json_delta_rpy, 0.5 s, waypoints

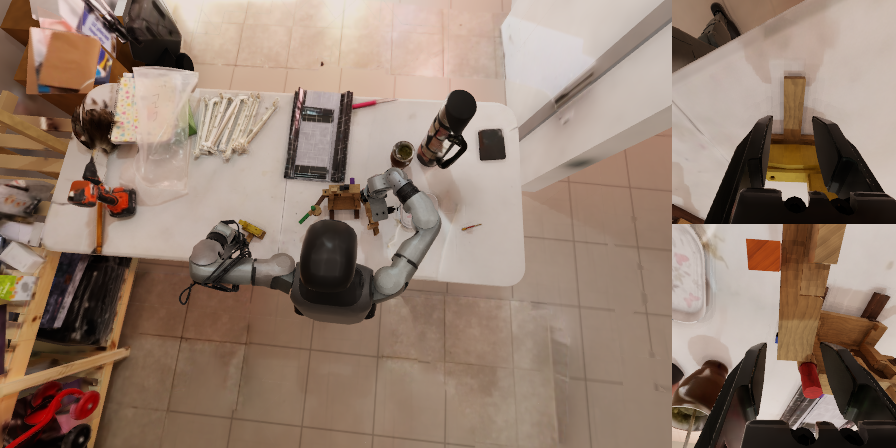R 290 -92 127, 5 1 -100, -31 95 -1, 44. L 100 351 39, -1 1 -100, 36 93 1, 33. Camera -8 -13 1044, 21 3 -98, 12 -99 -1

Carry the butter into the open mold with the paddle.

{"right": {"position": {"x": 0.0, "y": 0.1, "z": 0.1}, "rotation": {"roll": 0.0, "pitch": 0.0, "yaw": 0.1}, "grip": 0.54}, "left": {"position": {"x": -0.5, "y": 2.2, "z": -28.3}, "rotation": {"roll": -0.1, "pitch": -0.2, "yaw": 0.9}, "grip": 0.41}}
